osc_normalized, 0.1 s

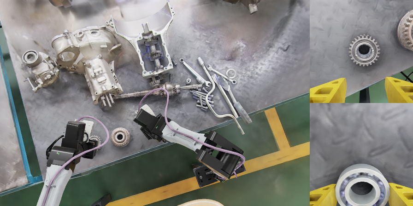R 271 -104 16, 22 7 -97, 34 -94 1, 53. L 272 166 135, 19 -10 -98, -46 -89 0, 42. Camera 130 -64 1187, 20 -7 -98, -33 -94 0

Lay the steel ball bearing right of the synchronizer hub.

[0.000, 0.000, 0.000, 0.000, 0.000, 0.000, -0.41, 0.000, 0.000, 0.000, 0.000, 0.000, 0.000, 0.12]
